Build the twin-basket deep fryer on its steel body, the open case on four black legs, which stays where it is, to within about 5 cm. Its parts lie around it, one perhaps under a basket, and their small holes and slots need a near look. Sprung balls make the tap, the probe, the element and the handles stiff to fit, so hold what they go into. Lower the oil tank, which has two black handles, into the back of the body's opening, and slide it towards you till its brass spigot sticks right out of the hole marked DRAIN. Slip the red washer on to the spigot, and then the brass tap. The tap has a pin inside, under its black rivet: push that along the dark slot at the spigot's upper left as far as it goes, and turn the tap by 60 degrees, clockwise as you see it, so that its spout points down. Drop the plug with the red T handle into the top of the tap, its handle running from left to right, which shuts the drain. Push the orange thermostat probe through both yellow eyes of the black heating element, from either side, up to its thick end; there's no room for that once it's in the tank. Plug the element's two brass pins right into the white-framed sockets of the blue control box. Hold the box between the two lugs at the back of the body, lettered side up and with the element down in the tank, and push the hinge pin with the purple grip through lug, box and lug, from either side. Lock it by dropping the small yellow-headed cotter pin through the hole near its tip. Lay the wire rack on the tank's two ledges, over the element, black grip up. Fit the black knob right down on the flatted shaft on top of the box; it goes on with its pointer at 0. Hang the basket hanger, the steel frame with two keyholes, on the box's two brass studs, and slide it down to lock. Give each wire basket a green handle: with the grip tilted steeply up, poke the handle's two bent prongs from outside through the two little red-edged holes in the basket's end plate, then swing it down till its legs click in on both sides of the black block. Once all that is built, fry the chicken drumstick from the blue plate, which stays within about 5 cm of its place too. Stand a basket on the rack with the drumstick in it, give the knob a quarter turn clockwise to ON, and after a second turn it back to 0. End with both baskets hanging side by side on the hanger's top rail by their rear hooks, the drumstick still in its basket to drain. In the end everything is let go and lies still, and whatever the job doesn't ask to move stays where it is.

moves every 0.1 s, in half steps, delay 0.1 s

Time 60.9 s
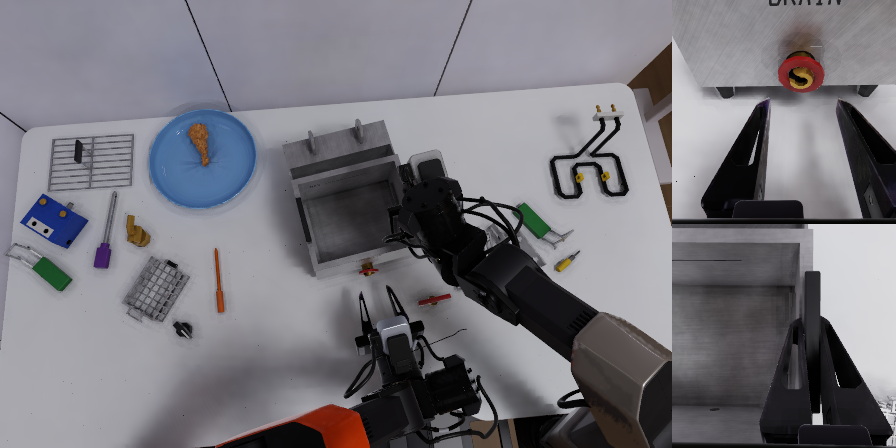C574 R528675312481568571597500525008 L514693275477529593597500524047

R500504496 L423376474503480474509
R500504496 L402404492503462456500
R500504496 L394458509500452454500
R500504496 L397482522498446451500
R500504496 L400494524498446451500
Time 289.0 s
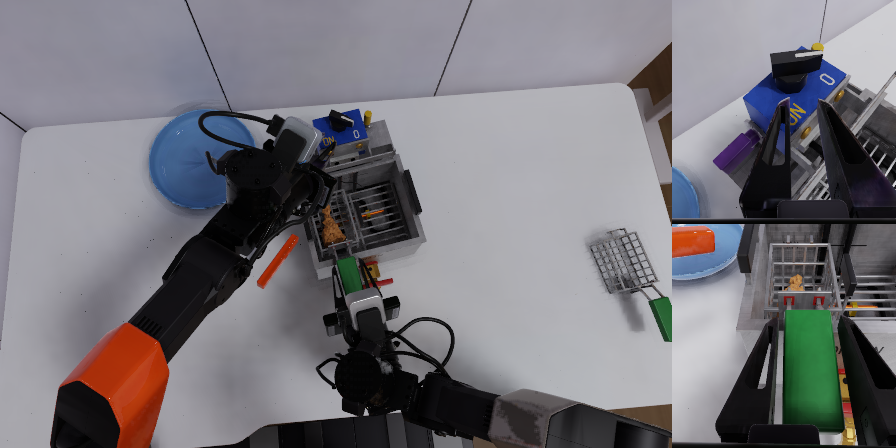C574 R504673283475526593597501526035 L499653323550540577583502445017

R500500500500498500464 L392486475493488505500
R500500500500500500473 L359474463491480505500
R500500500500500500473 L359472453493480505500
R498484500500500500473 L368486440491482505500
R500470498 L369494432491480505500
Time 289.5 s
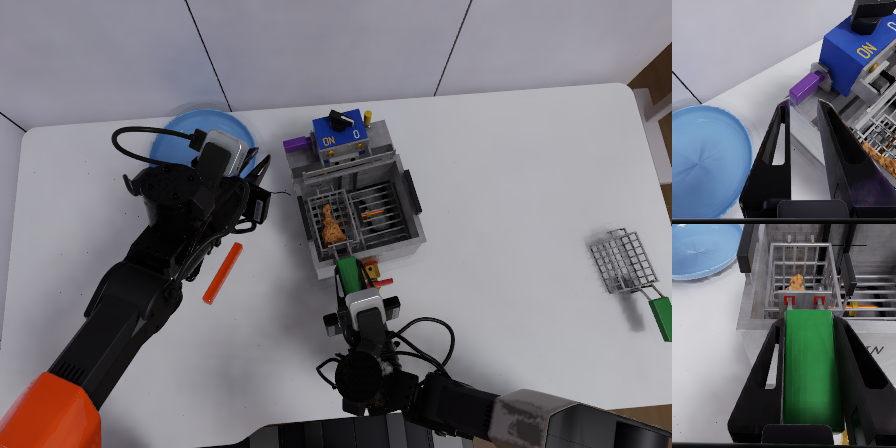C574 R504673283475526593597500526028 L470650314538547580590502456017

R501456494 L377500420491480505500
R501444490 L382504411490480503500
R501430488501500506490 L393514402490480503500
R504424486501500506490 L400518397490478503500
R503416488503500508490 L411528388490478501500
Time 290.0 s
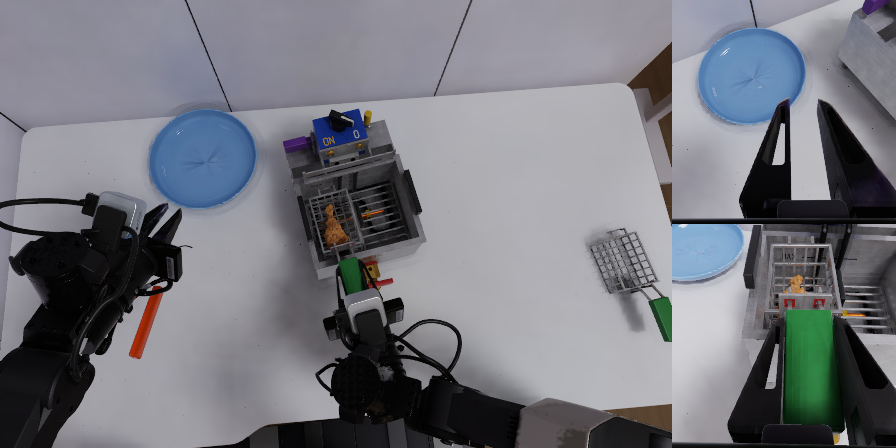C574 R505664281476528593597497526028 L443652292523555580596502471017

R503414490503500508490 L420532383490478501500
R507432493503500508490 L432544379488478501500
R511450493505500509490 L441548376490476501500
R510474497 L458548396492480499500
R504486499 L472542416492484499500
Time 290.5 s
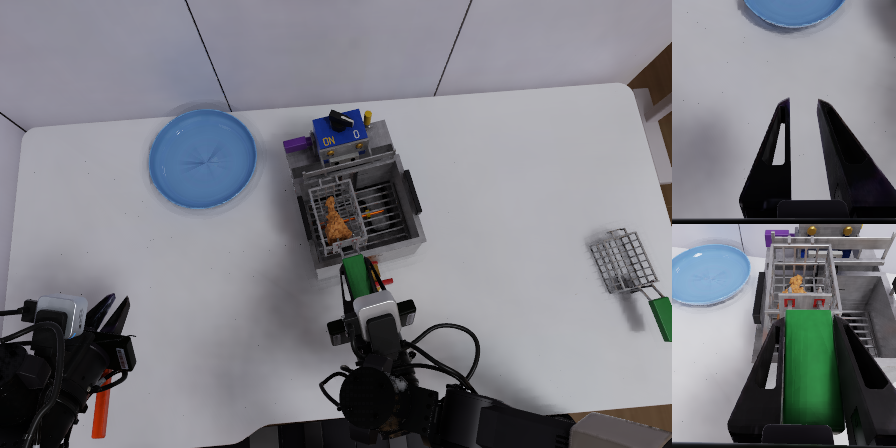C574 R506651279474525593596501526028 L427662264509562578599500488017

R502492498 L484530448494488499500
R500494500 L492520467496492500500
R500492500 L496508485
R500492500 L497504494
R502494500
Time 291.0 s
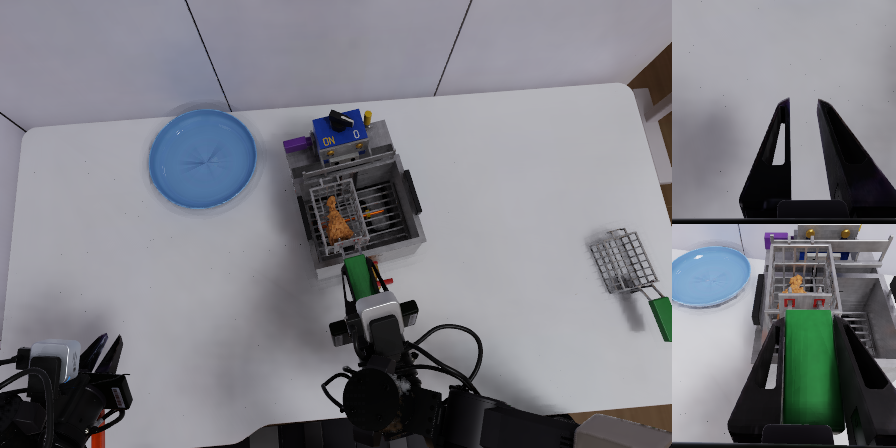C574 R507651279474525593597501526028 L425666257505564577600500494017

R500494500
hold
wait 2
R494492513494500497490
R488486529490500497490
R490486535492500499490
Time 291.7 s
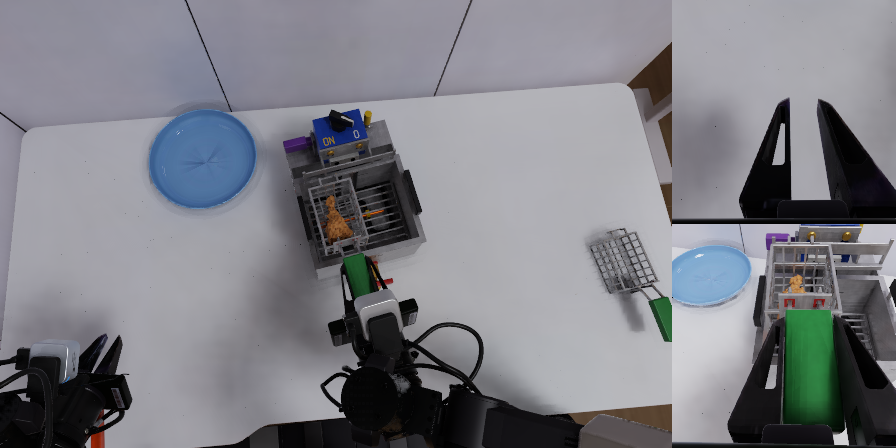C574 R505649281474528592596501527028 L425666257505564577600500494017

R494496532494502497490
R498514520494502497490
R497524510
R500526504
R500524500500500498490
